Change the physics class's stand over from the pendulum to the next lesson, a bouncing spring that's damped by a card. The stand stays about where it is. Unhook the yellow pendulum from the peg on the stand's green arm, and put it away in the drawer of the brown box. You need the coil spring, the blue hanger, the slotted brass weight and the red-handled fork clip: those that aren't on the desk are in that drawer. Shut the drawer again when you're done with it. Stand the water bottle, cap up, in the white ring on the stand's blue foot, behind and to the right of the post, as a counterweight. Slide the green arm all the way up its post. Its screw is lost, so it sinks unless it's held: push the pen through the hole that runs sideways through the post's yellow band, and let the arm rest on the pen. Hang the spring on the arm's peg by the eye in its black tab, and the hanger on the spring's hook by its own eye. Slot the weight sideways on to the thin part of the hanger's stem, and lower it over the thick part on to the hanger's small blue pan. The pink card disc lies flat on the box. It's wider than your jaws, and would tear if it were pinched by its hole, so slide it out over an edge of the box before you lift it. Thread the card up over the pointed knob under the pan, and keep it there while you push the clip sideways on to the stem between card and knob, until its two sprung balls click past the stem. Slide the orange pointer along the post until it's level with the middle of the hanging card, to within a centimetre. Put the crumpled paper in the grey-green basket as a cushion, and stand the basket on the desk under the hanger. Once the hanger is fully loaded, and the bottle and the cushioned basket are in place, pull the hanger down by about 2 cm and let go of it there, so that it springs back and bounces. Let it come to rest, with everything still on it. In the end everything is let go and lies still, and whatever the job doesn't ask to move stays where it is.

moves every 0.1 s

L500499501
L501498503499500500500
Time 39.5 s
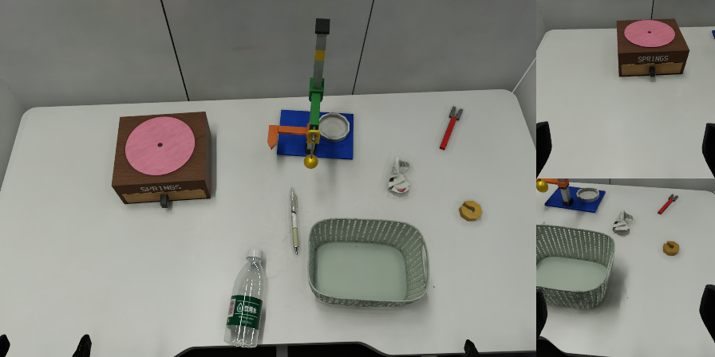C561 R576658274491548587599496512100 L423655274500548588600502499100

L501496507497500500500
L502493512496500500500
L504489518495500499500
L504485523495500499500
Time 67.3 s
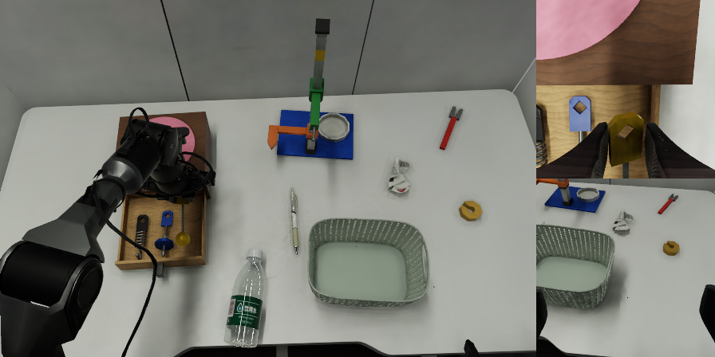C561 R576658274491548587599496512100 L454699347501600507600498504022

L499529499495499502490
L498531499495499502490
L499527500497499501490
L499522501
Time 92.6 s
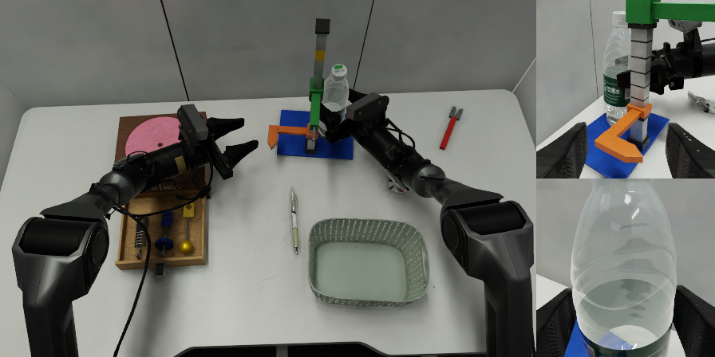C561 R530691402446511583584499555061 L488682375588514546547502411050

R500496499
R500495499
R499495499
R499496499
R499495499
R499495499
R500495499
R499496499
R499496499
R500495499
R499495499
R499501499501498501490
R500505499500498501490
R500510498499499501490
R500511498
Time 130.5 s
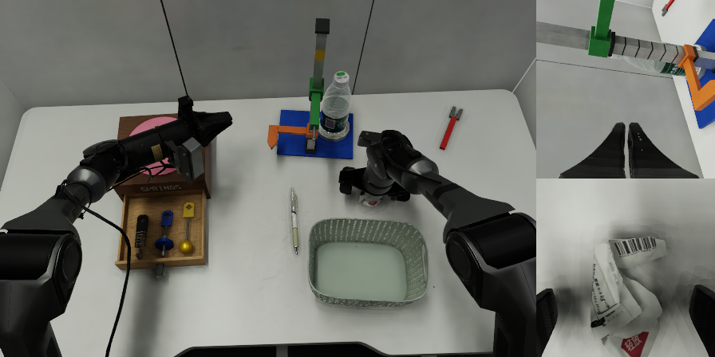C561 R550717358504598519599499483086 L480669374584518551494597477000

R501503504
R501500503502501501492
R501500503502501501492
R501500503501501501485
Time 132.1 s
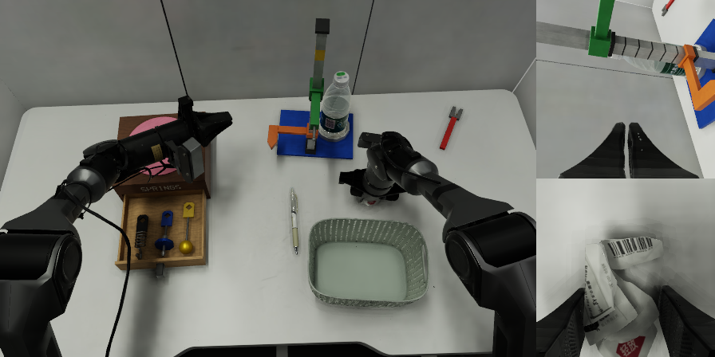C561 R550718358504598519599499483044 L480669374584518551494597477000

R500456501
R500441502
R499438502
R499441501
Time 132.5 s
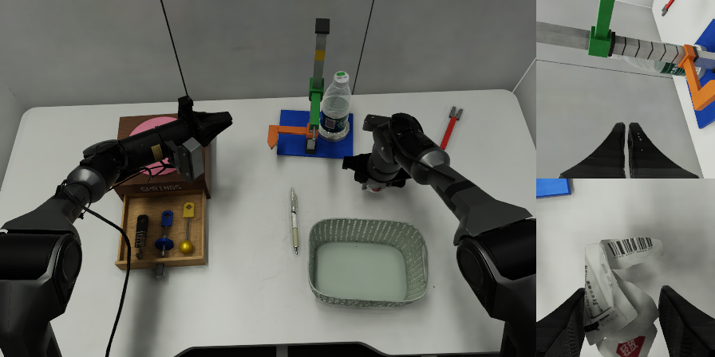C561 R550703359504598520598500482044 L480669374584518551494597477000

R499455500
R499465499
R499478499
R499486500
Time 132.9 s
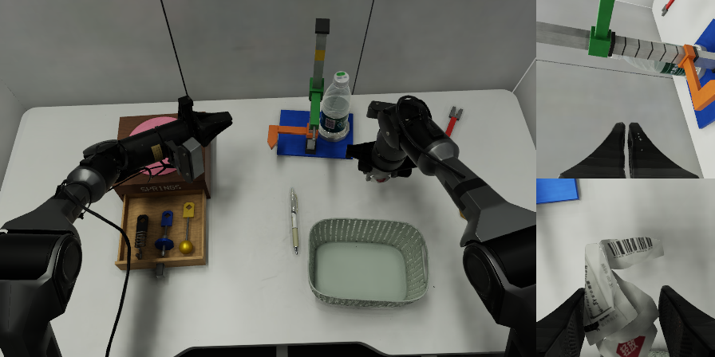C561 R551694359504598518598499482044 L480669374584518551494597477000

R498489501
R498490501
R498490501
R498490502
R498491502
R499491502
R499491502
R498491501
R498491501
R498491501
R498491501
R491481494503499502490
R484472487503498503490
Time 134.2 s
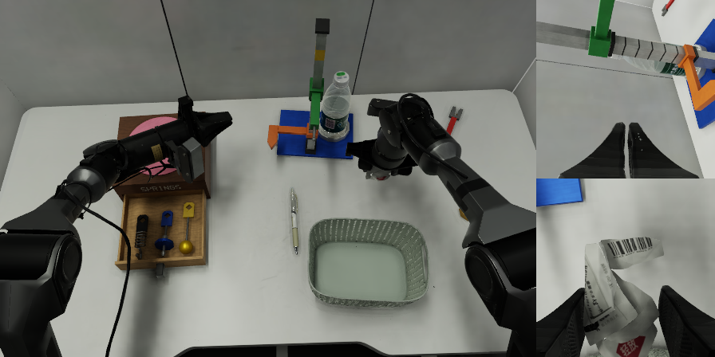C561 R550691359503598521598501482044 L480669374584518551494597477000

R476465473503496504490
R471464462502495505490
R475476455499496504490
R481487454497497503490
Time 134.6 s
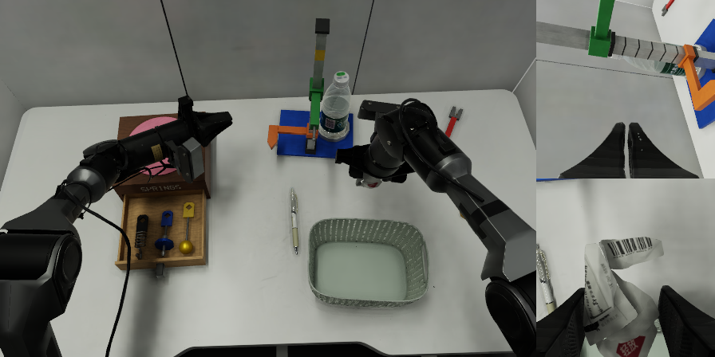C561 R542680347497597523599506488044 L480669374584518551494597477000

R486497454495498502490
R491505455493498500490
R494510454491498499490
R497513454490498499490
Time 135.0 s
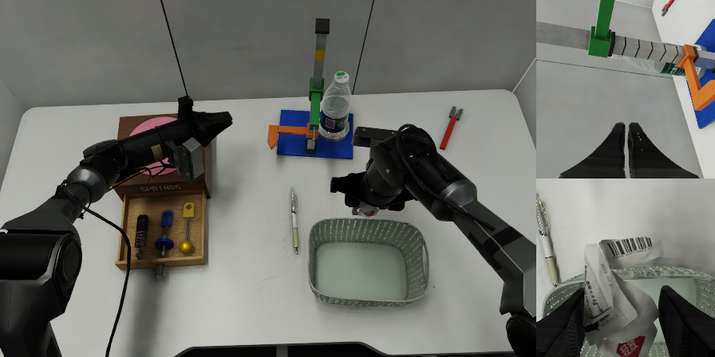C561 R539680333497599516599505491044 L480669374584518551494597477000

R498509468493499499490
R500513470494499499490
R501518468494499498490
R502522464493499498490
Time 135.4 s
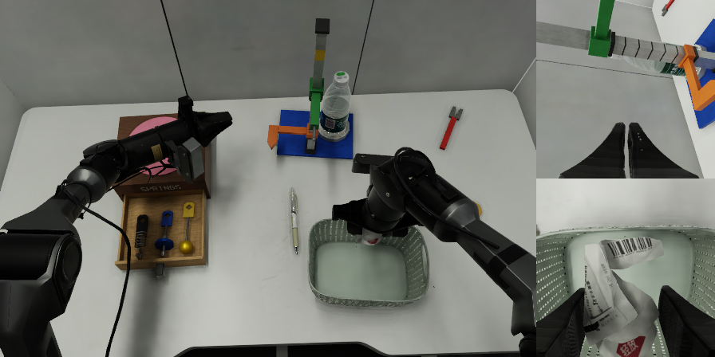C561 R540685322499600508600501493044 L480669374584518551494597477000

R500530473495500499490
R499536482497500500490
R498533490
R497536496
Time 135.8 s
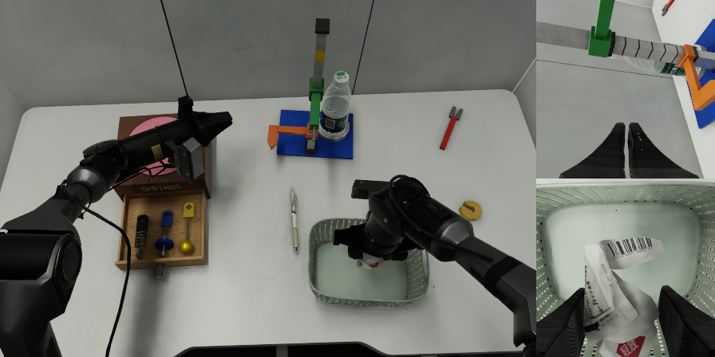C561 R541694316500600505600500494044 L480669374584518551494597477000

R497542499
R497537500
R498536499
R498535500
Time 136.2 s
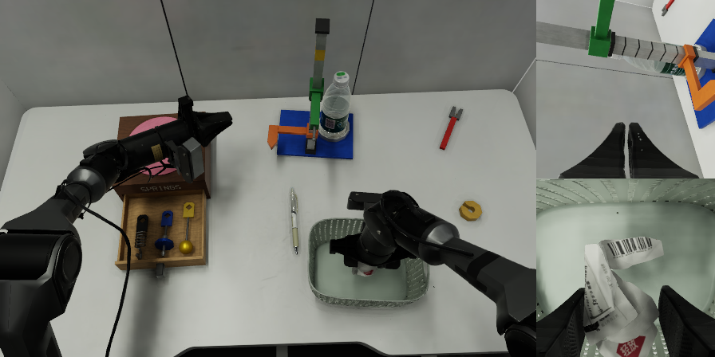C561 R540704316499600504600501493043 L480669374584518551494597477000

R499533499
R500529499
R500519499
R500512499
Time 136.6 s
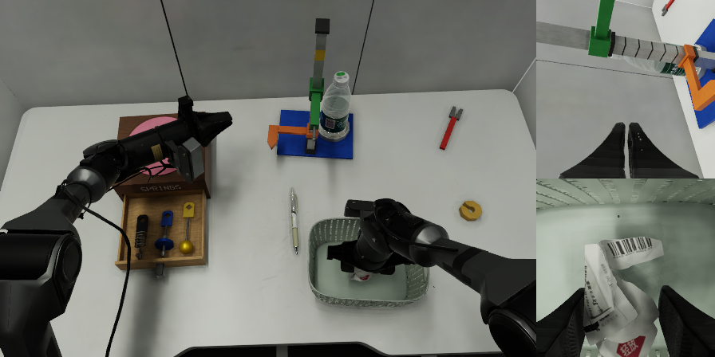C561 R540712316499600504600502493043 L480669374584518551494597477000

R501508499499500499522
R502507498499500499522
R502506498499500499514
R501506498
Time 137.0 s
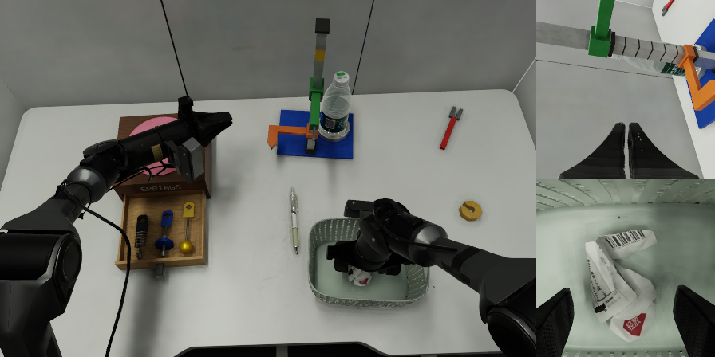C561 R540712316499600504600502493064 L480669374584518551494597477000

R501506498
R501506498
R502493498
R502481498
R501462498
R501446499
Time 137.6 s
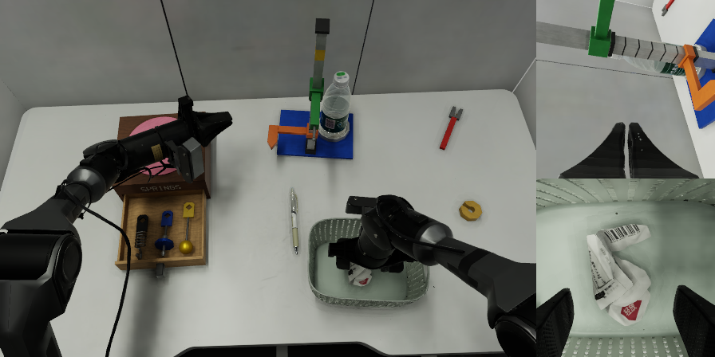C561 R540706316499600504600501492064 L480669374584518551494597477000

R500443499
R500447497
R500460496
R500471496
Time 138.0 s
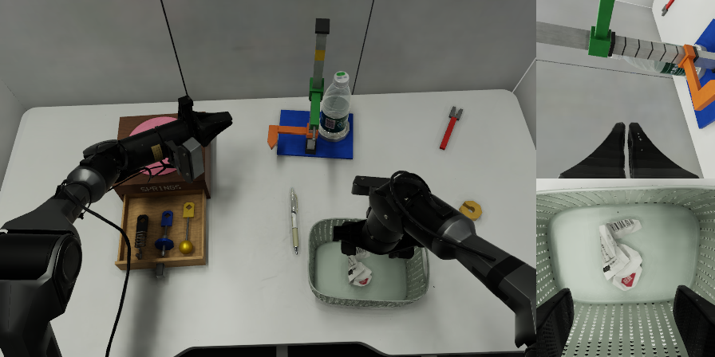C561 R541690316500600505600500492064 L480669374584518551494597477000

R499483496
R499491497
R498495498
R498496498
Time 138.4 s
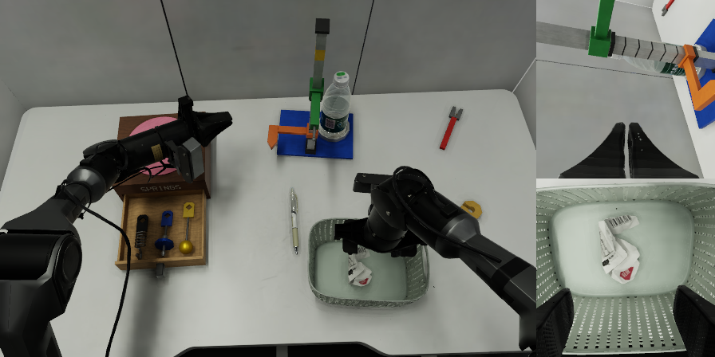C561 R541688316500600504600500492064 L480669374584518551494597477000

R498496499
R498496499
R498496499
R498496499
R498496499
R498496499
R499498499
hold
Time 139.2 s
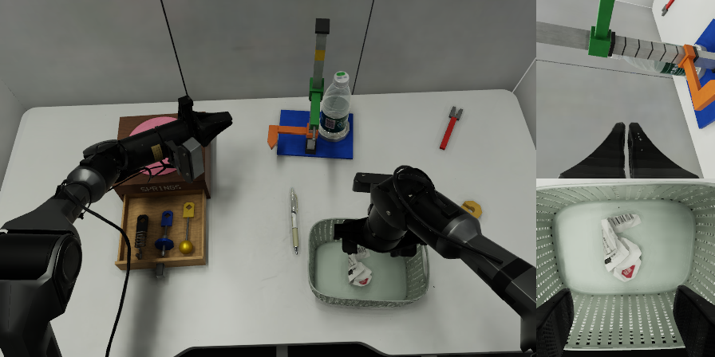C561 R540687316500600504600501493064 L480669374584518551494597477000

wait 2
R486499505501497501493
R473499511502495502493
R463499515503493502485
R460503516503493502487
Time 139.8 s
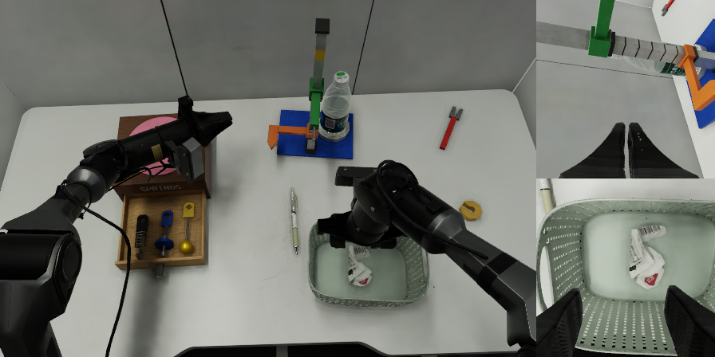C561 R532685319497600508600504499049 L480669374584518551494597477000

R459504517503493502493
R459504518503493502487
R459503518503493502492
R459503518503493501494
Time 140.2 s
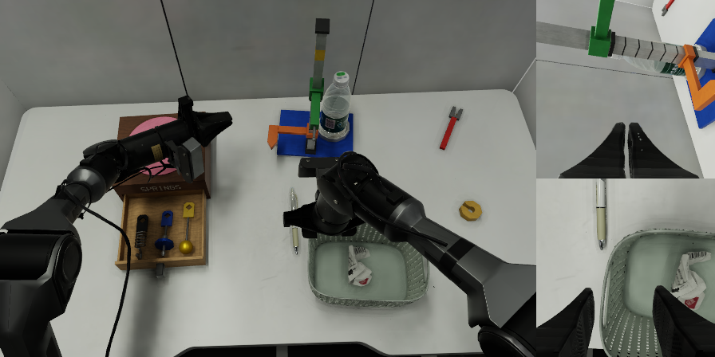C561 R518684325492599512599507508036 L480669374584518551494597477000

R473504512501495500500
R474507512501495500500
R471509514501494501500
R465510517502493501500
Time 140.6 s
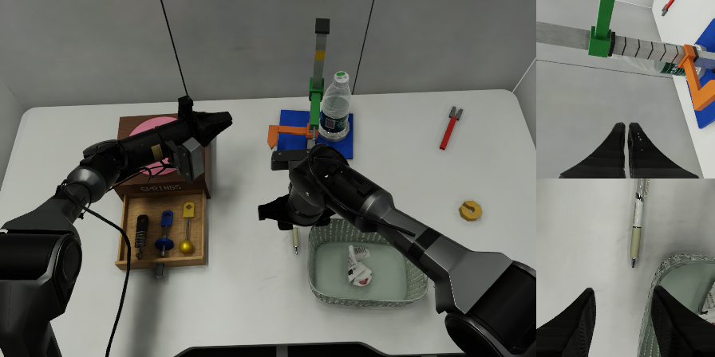C561 R507685329490599514599508515034 L480669374584518551494597477000

R471522518499495501500
R480533519497498500500
R489535516496500499500
R497539515496502499500
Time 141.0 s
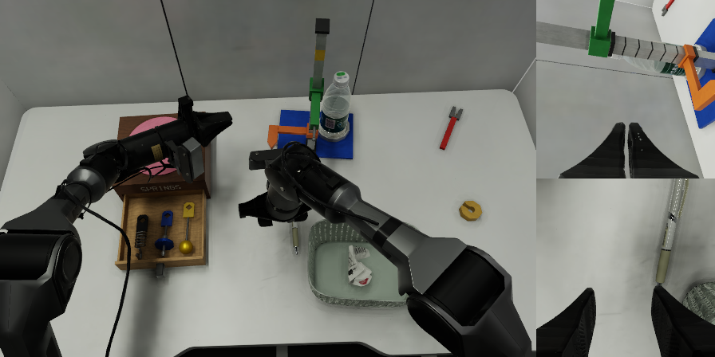C561 R500693333490599511598508518034 L480669374584518551494597477000

R503539517496504500500
R505536518497505500500
R509527520497506500500
R512519520498506501500
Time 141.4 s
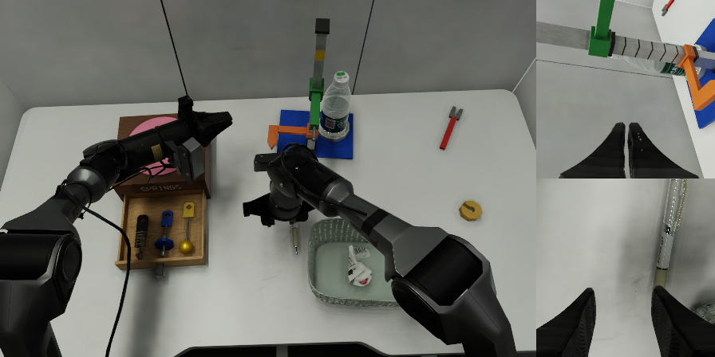C561 R502703338491599507599508513034 L480669374584518551494597477000

R513513520499506501500
R512511517499506501500
R509510514500505500500
R508509512500504500500
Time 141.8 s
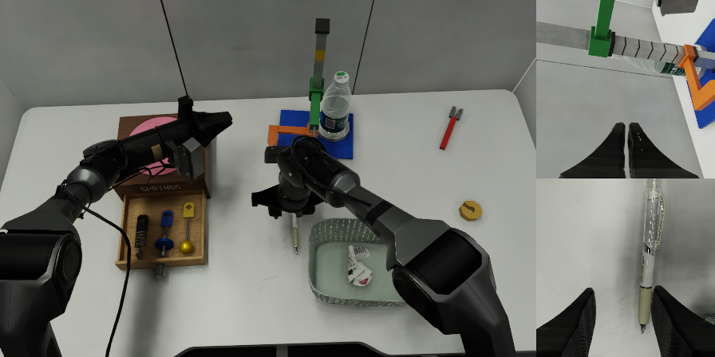C561 R505705342491599506599509508034 L480669374584518551494597477000

R507508511500504500500
R508507511500504500500
R508507511499504500500
R509507510499504500500
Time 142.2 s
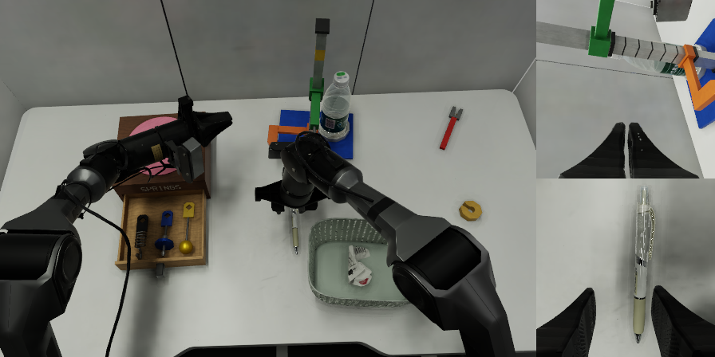C561 R507705345490599507599509506034 L480669374584518551494597477000

R507507507499504500500
R505506504
R503506502
R503506502
R503506502
R503506502
R503506502
R503506502
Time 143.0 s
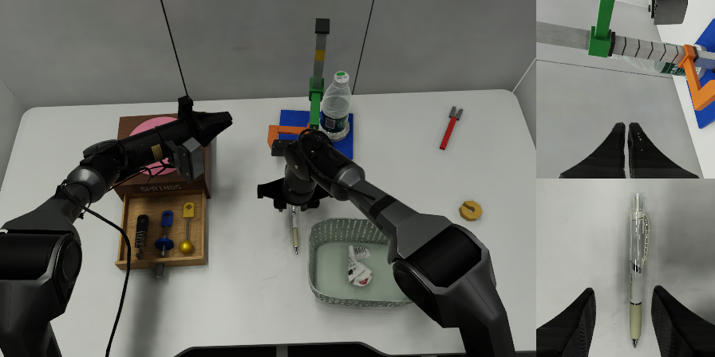C561 R508706346490599507599509505034 L480669374584518551494597477000

R503505502
R502503501
hold
hold
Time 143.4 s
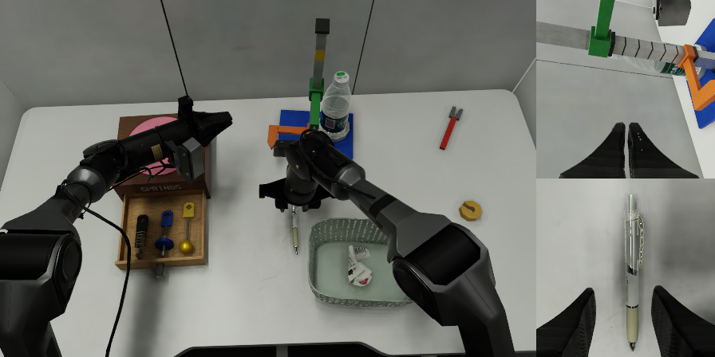C561 R508707346491599506600509503034 L480669374584518551494597477000

hold
R500510499498500498500
R501520499496500497500
R501526498495500496500
R502526497495500496500
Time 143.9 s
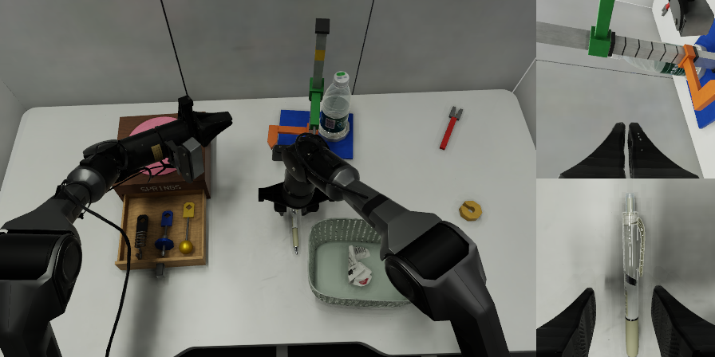C561 R508713346493600503600507503034 L480669374584518551494597477000

R502519498497500497500
R501514499
R500509500
R500508501
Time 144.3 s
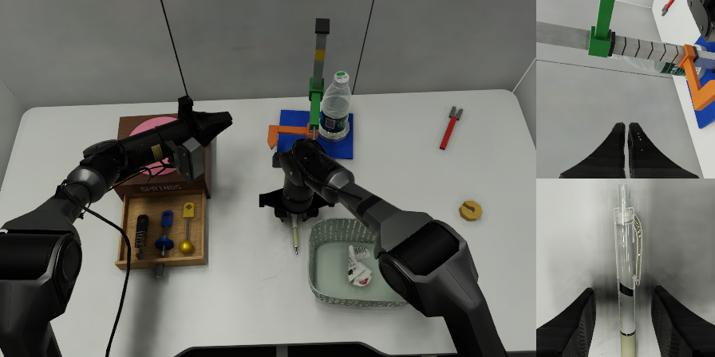C561 R509718345495600499600505502034 L480669374584518551494597477000

R500505501
R499503501
R500502501
hold
R500502501500500500492
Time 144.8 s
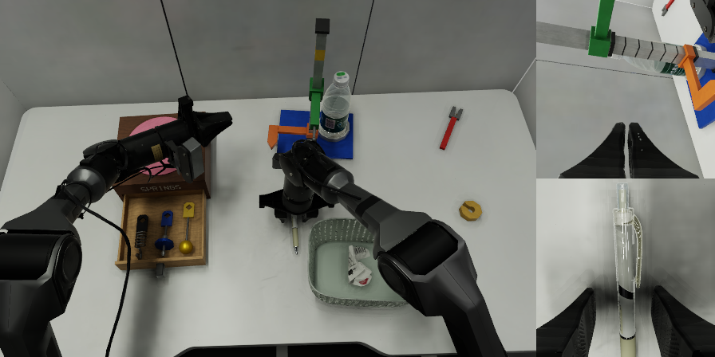C561 R509719345495600499600505502032 L480669374584518551494597477000

R500502501500500500492
R500501501501500500485
R500501501501500500485
R500501501501500500487
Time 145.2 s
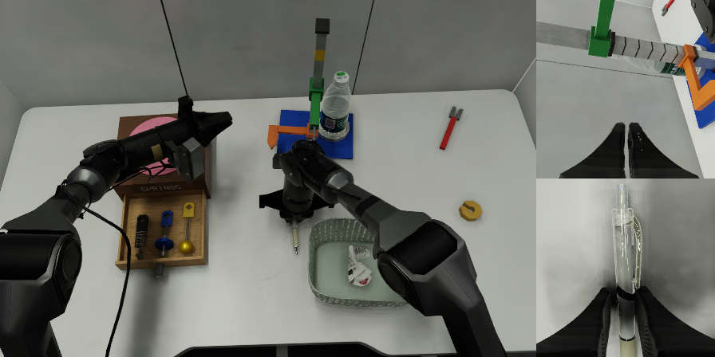C561 R509719345495600499600505502013 L480669374584518551494597477000

R500501501501500500490
R499501500501500500492
R499501500501500500493
R500501501501500500495
R500501501501500500495
R499487498502499501491
R498474496503499502491
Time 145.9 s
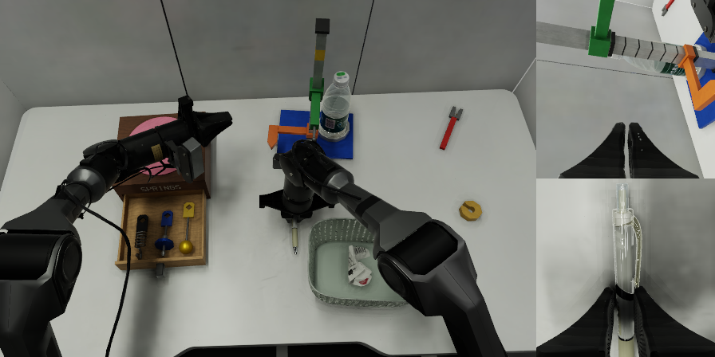C561 R509718345495600499600505501010 L480669374584518551494597477000

R497469495505499503491
R496467495506500505491
R496478495505500503491
R495488496503499502491
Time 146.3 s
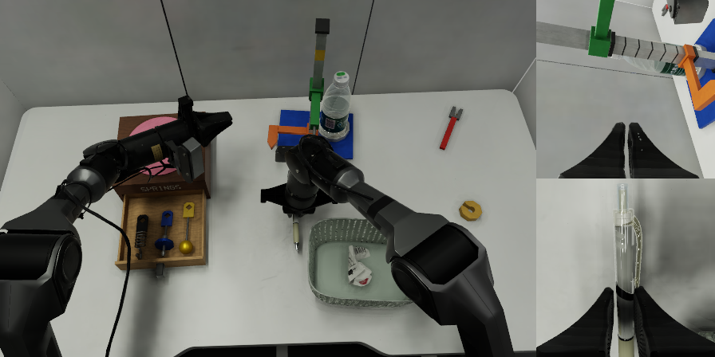C561 R509710344492600504600508501010 L480669374584518551494597477000

R496494498
R497496498
R497496498
R497496498
R497496499
R497496499
R497496499
R497496499
R497496499
R497496499
R497496499
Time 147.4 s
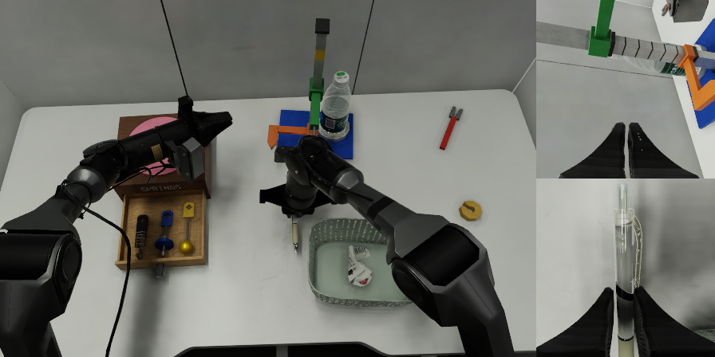C561 R508709344492600504600508501010 L480669374584518551494597477000

R498496499
R499498499
hold
hold
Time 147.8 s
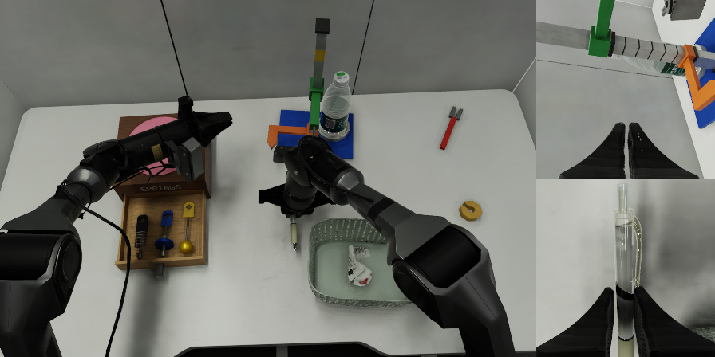C561 R508709343491600505600509502010 L480669374584518551494597477000

hold
R492497490
R485494480
R480485473501503503491
R479478471503506506491
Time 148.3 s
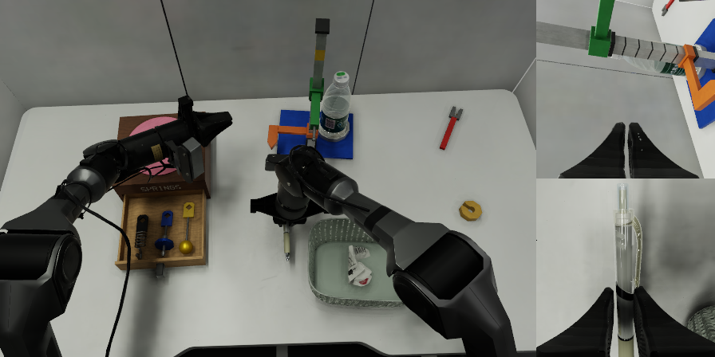C561 R504706337490599505600510502010 L480669374584518551494597477000

R488470480505510512491
R495464488506513515491
R499462494507515518491
R501461498507516518491
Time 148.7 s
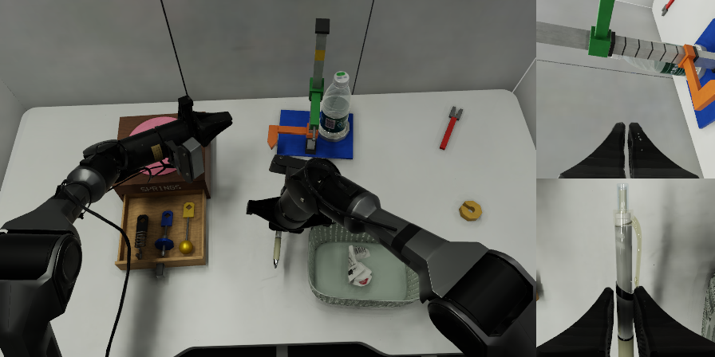C561 R501694331476596515596526491010 L480669374584518551494597477000

R504463503507517518491
R506465507507517518491
R509469512508517517491
R512471515509518517491
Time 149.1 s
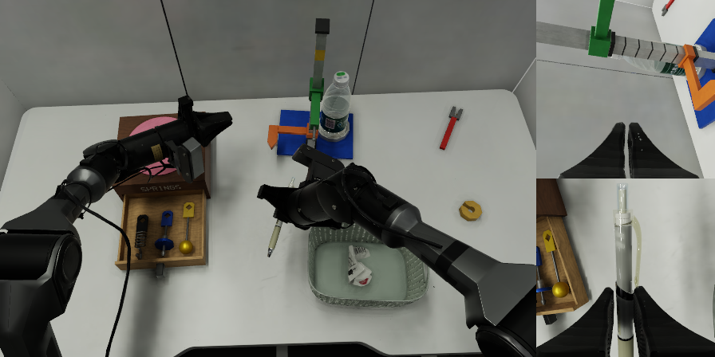C561 R503682332461588528586545477010 L480669374584518551494597477000

R516474520509518516491
R519475524510518516491
R523477529510519514491
R527479532511519513491
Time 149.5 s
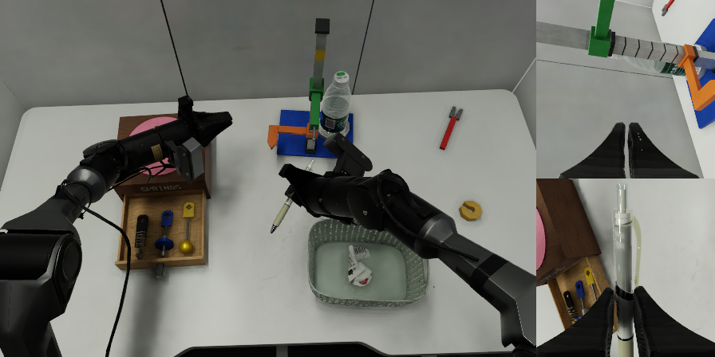C561 R508675339455577545571562467010 L480669374584518551494597477000

R531481533511519512491
R534482532512519511491
R525487524509513508491
R527486522510513507491
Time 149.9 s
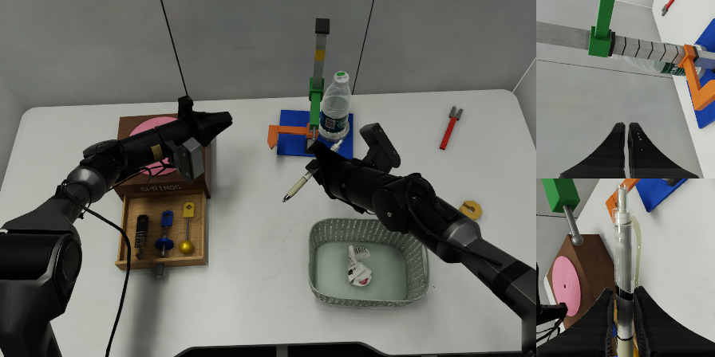C561 R517670347456566561556573462010 L480669374584518551494597477000

R531484523511513507491
R527486519509512506491
R530485519510512506491
R534484519510514507491
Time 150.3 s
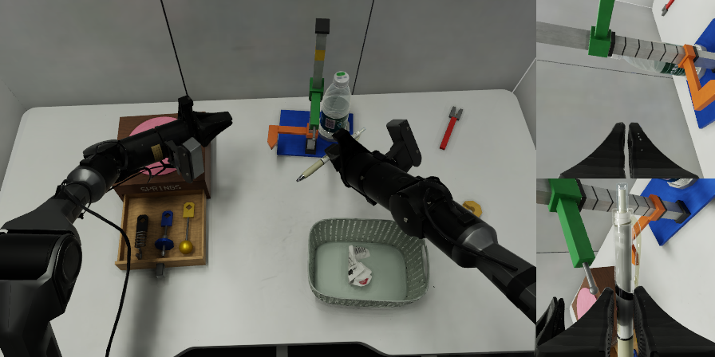C561 R526666353461556573545581462010 L480669374584518551494597477000

R530486517509512505491
R533484517510510507491
R522489511508507504491
R512492507506507501491
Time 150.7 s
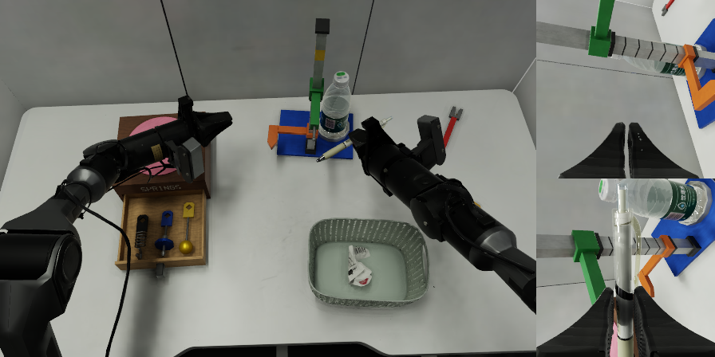C561 R535662357465547581535587465010 L480669374584518551494597477000

R518489509507509501491
R519490509507510501491
R529486511510514503491
R537482513512516504491
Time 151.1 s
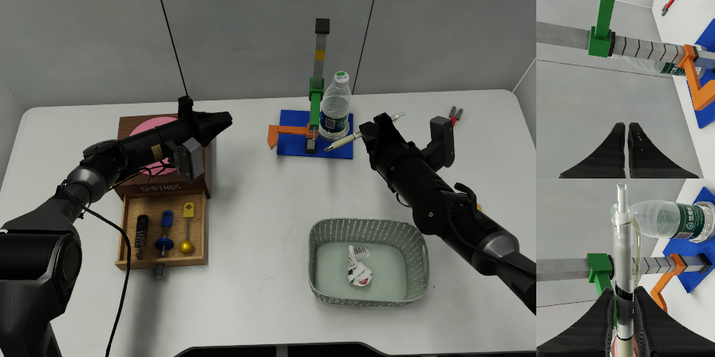C561 R540659359472540587528591468010 L480669374584518551494597477000

R532484511510513504491
R534481512512513504491 L512502499503502499500
R536480512514514505491 L524503498506504498500
R528485509511511504491 L523502499505504498500
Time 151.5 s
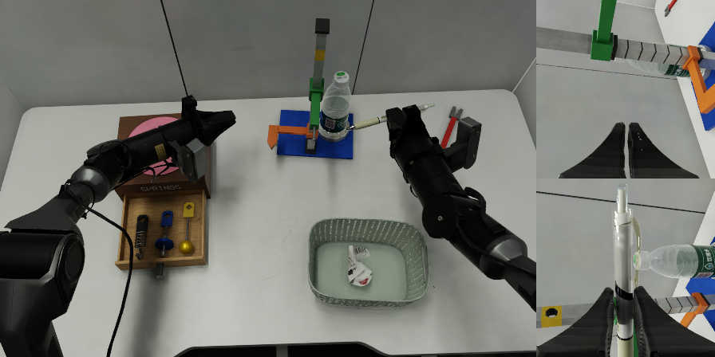C561 R550654363484527595518595476010 L482669374585516550493598481000

R525484509511510504491 L532505497506505497500
R523483510512510503491 L538506496507507496500
R522484510512510503491 L540506496508507496500
R516485514514509503491 L544506496509508495500
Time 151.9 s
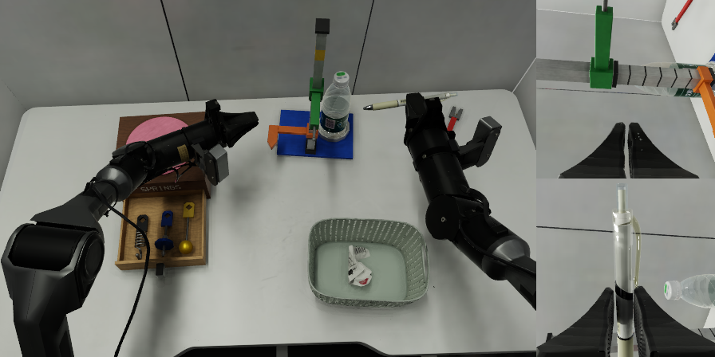C561 R557647365493513599510599488010 L493670374588510546495599489000

R509489518514508504491 L545506496510508495500
R504491518513507504491 L541505497509507496500
R494488525515506504491 L541505499507506497500
R485485529517505505491 L539503502505504497500
